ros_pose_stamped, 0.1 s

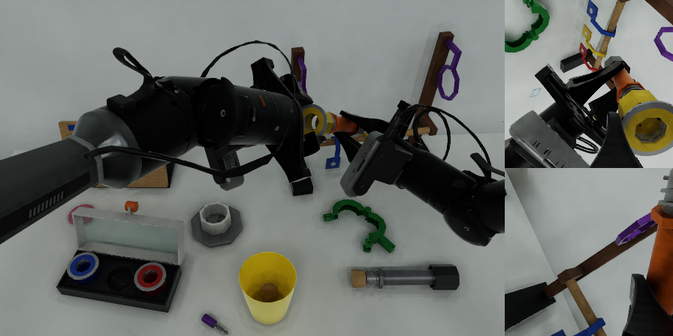R 500 -94 165, 81 58 -1, 35 -47 81, 22. L 432 -29 230, 61 -55 -58, 78 27 57, 45. Camera 10 33 579, 70 2 -71, -1 -100 -4
right_pose: {position: {x: 0.5002, y: -0.0943, z: 0.1647}, orientation: {x: 0.505, y: 0.502, z: 0.693, w: 0.113}}
right_gripper: {position: 0.0218}
left_pose: {position: {x: 0.4316, y: -0.0290, z: 0.2300}, orientation: {x: 0.604, y: 0.650, z: 0.008, w: 0.460}}
left_gripper: {position: 0.0451}

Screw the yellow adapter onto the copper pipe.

right_pose: {position: {x: 0.5003, y: -0.0944, z: 0.1647}, orientation: {x: 0.505, y: 0.501, z: 0.693, w: 0.114}}
right_gripper: {position: 0.0000}
left_pose: {position: {x: 0.4329, y: -0.0306, z: 0.2291}, orientation: {x: 0.605, y: 0.649, z: 0.008, w: 0.461}}
left_gripper: {position: 0.0000}
